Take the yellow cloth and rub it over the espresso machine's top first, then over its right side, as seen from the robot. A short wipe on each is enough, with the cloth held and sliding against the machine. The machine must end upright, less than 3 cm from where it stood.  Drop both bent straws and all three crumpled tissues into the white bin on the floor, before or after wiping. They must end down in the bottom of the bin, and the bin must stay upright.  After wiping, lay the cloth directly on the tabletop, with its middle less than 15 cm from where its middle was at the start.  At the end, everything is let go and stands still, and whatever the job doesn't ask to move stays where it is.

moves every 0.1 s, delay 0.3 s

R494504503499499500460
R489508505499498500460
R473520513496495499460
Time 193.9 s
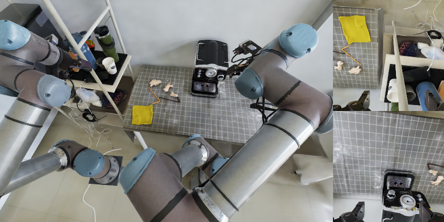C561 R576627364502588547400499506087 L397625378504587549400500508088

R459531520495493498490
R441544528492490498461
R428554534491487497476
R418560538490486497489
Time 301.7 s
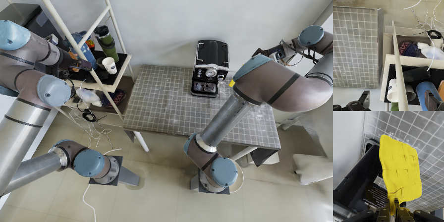C561 R612664419424564512515536408009 L397625378504587549400500508088

hold
hold
hold
hold
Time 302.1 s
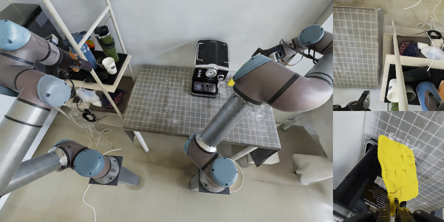C561 R612664419425565512516536408009 L397625378504587549400500508088

hold
hold
hold
hold
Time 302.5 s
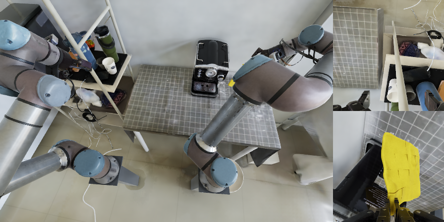C561 R612664419425564512516536408009 L397625378504587549400500508088

hold
R497502493499501497491
R493502486498501494491
R483503465496503486491
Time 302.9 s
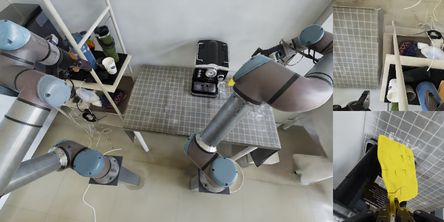C561 R612664419424564512516536408009 L397625378504587549400500508088

R473503447494504478491
R460506427491506469491
R449507413489507462491
R438508408487508456491
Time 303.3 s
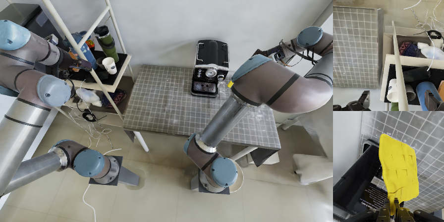C561 R610665415428568512516534407009 L397625378504587549400500508088

R430509407486509453491
R420508414488510458491
R413508421490510465491
R404507433494510474491
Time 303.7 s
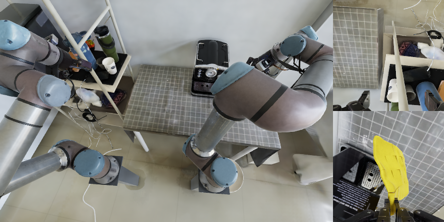C561 R596666394455589506520517403009 L397625378504587549400500508088

R396506442496510482491
R389506454498509487491
R385505463499509491491
R382505471499509492491
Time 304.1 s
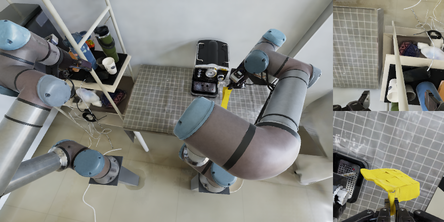C561 R574668376482598501515504401009 L397625378504587549400500508088

R380504476499509493491
R379504478499509493491
R378504480500508494491
R377504480500508494491
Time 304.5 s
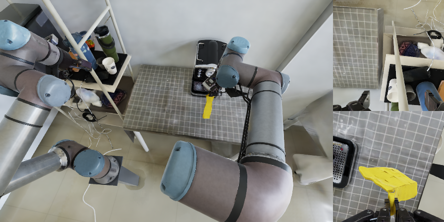C561 R546670367489599501507501400009 L397625378504587549400500508088

R377505481500508494491
R379508484500508494491
R381512486499508494491
R390519490500507495491
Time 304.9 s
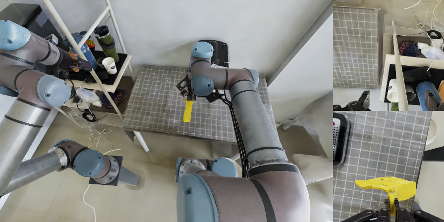C561 R521671363494600500501500400009 L397625378504587549400500508088

R399526493500505497491
R408534498500503498491
R414541501
R420546506
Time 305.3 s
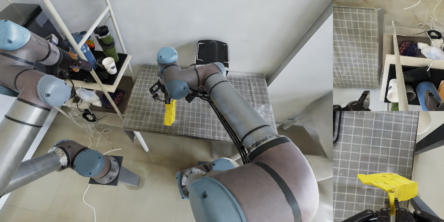C561 R489674360499600500494500400009 L397625378504587549400500508088

R423550510
R429554519
R434557527
R444559537
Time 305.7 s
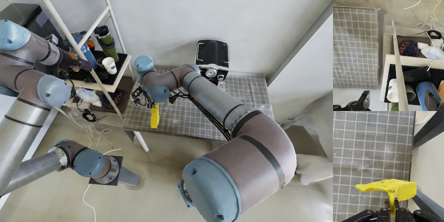C561 R469684360500600499493499400009 L397625378504587549400500508088

R451560546
R462560552
R471560556
R481560558
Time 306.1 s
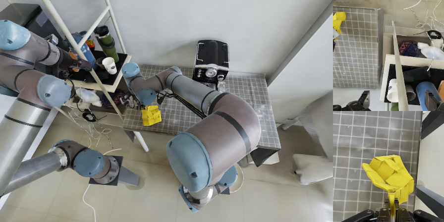C561 R454698367500600499493499400009 L397625378504587549400500508088

R489560559
R495555561
R499550561
R501538553
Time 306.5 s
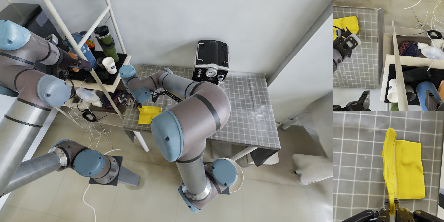C561 R448711379500600499493499400009 L397625378504587549400500508088

R502528544
R501517530501500500531
R501510519501500500531
R501505511501500500531
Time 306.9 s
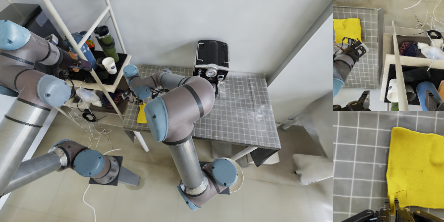C561 R447724394500600499493499400009 L397625378504587549400500508088

R500502506501500500531
R500501504500500500528
R500500503500500500513
R500500502
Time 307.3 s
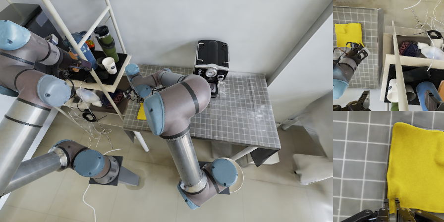C561 R447726398500600500493500400026 L397625378504587549400500508088

hold
hold
hold
hold
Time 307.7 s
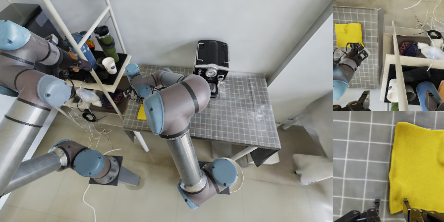C561 R447726399500600500493500400040 L397625378504587549400500508088

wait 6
R500492500500500500540
R500484500500500500540
R500461500500500500540
R500440501501500500540
R500428501501500500540
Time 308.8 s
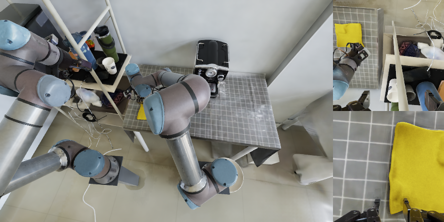C561 R447726398500600499493499400040 L397625378504587549400500508088

R500422501501500500527
R500433500500500500513
R500445500500500500508
R499463500500500500505
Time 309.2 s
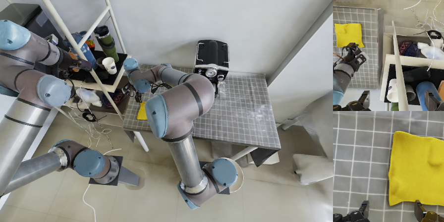C561 R447712399500600500493500400079 L397625378504587549400500508088

R499477500
R499487500
R499493500
R499495500
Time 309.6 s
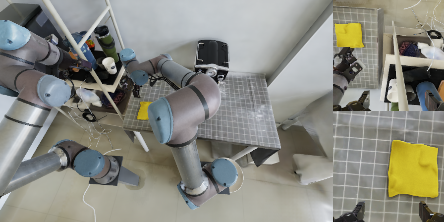C561 R447700398500600500493500400087 L397625378504587549400500508088

R499497501
hold
hold
hold
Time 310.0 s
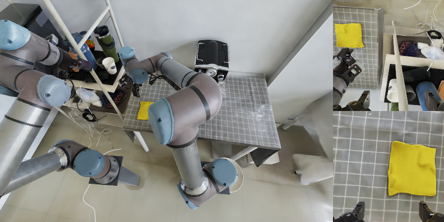C561 R447699398500600500493500400087 L397625378504587549400500508088

hold
hold
hold
hold
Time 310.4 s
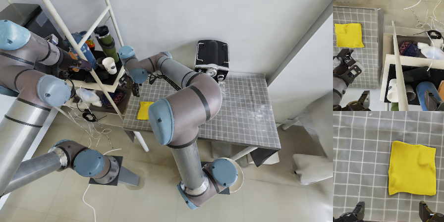C561 R447698399500600500493500400087 L397625378504587549400500508088

hold
hold
hold
hold
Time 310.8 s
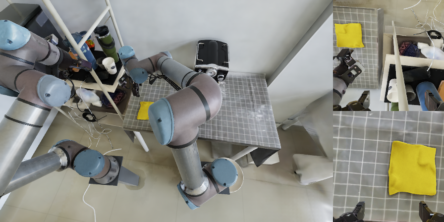C561 R447698399500600500493500400087 L397625378504587549400500508088

hold
hold
hold
hold
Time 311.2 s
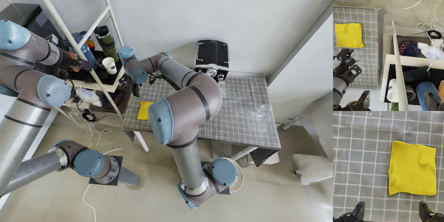C561 R447699399500600500493500400087 L397625378504587549400500508088

done
